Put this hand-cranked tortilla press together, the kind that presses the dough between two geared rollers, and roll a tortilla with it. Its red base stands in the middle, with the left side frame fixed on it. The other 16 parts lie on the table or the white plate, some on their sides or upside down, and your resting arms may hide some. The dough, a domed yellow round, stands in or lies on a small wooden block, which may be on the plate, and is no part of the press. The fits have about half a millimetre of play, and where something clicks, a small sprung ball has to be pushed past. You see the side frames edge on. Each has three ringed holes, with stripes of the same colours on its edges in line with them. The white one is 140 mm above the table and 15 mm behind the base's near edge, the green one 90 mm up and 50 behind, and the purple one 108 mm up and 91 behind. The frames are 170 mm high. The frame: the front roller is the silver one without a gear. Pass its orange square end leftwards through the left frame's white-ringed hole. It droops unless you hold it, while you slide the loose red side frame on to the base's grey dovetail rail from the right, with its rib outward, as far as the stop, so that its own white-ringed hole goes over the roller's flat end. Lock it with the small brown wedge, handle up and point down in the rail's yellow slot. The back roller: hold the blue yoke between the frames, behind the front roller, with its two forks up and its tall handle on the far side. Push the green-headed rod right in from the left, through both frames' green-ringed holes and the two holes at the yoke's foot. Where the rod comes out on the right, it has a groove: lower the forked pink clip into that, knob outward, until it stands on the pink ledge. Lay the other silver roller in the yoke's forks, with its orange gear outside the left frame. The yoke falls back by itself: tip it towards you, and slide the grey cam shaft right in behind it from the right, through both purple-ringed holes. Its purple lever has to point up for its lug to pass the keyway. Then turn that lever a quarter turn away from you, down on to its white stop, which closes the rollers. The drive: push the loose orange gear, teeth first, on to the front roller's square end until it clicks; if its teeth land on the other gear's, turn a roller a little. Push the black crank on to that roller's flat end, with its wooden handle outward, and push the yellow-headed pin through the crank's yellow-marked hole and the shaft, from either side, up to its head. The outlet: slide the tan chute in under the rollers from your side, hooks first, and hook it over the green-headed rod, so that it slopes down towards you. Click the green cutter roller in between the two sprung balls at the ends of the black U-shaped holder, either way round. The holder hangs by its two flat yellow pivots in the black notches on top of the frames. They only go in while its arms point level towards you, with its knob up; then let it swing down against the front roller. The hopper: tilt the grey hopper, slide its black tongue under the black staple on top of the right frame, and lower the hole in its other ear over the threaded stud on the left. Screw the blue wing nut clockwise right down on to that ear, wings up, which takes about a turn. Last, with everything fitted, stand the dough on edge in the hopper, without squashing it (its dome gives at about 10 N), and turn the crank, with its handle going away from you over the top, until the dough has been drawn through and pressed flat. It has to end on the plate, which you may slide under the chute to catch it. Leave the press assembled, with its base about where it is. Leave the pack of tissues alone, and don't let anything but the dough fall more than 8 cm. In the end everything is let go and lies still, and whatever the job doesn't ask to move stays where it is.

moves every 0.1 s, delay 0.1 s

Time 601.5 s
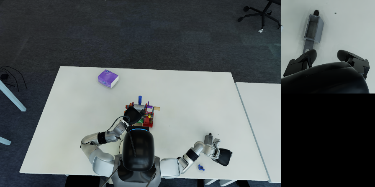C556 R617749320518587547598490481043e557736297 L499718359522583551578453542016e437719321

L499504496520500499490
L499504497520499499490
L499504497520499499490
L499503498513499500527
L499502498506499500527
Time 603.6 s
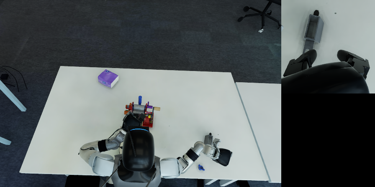C556 R617749320518587547598490481043e557736297 L498720359522564573576442528033e436724314

L502498497
L502498497
L502498497
L502499498
L501499498
L501500499
hold
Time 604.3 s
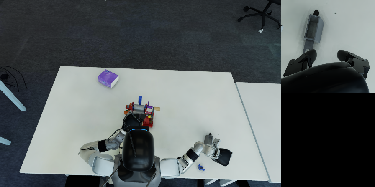C556 R617749320518587547598490481043e557736297 L498720358523564573576441527033e436723315

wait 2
L491492502495496497500
L481484504489492494500
L473471509486487491500
L472465512486485490500
L471469518489486491500
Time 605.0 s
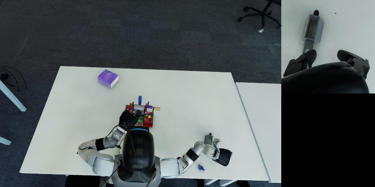C556 R617749320518587547598490481043e557736297 L491712360519573566568442544033e434720316

L469476522491487492500
L468481525493488493500
L466485527495487493500
L465489528497487493500
L464490528499488493500
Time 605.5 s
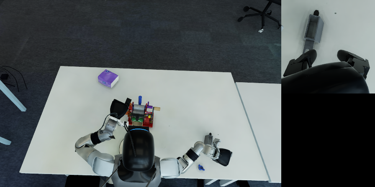C556 R617749320518587547598490481043e557736297 L479705370515577561553441561033e431715318

L474493520500492495500
L471496517501491495500
L466498517502489495500
L459499519503487494500
L471497513503491495500
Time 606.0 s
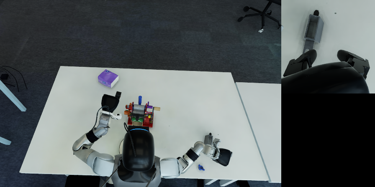C556 R617749320518587547598490481043e557736297 L466705378512576563539438568033e429714315

L473498507505490495500
L473498502506490495500
L470499501507488495500
L476495501507490496500
L480493502507492497500
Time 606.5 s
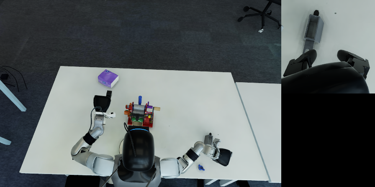C556 R617749320518587547598490481043e557736297 L456707379509572568526432569033e427717311

L482493501507493498500
L483494501506493498500
L485494501505493498500
L486494501505494498500
L486496501505494499500
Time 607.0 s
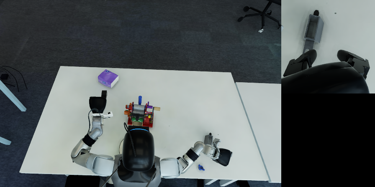C556 R617749320518587547598490481043e557736297 L451706380507567574517426565033e427718309

L486496500505494499500
L488496500504495499500
L491496500503496500500
L494496501502497500500
L495497501
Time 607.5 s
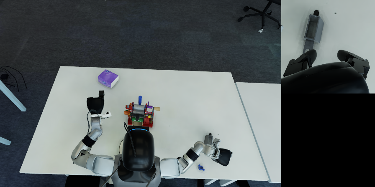C556 R617749320518587547598490481043e557736297 L449705380505565576514424564033e428719308

L496497501
L496497501
L496497500
L497498500
L497497500
L497497500
L497497500
L497497500
L497497500
L497497500
R491500500 L510501494502504505500
R483501501 L524504488502509508500
R481500500 L529506487502511509500
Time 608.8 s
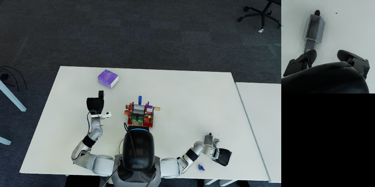C556 R613749320517587547598490482043e555737297 L453706377506564577520424562033e428720307

R481503501 L533507486502512509500
R480505502 L535509484502512509500
R481506502 L532508485502511509500
R487509503 L533509485502512509500
R491513504 L535511484501513510500
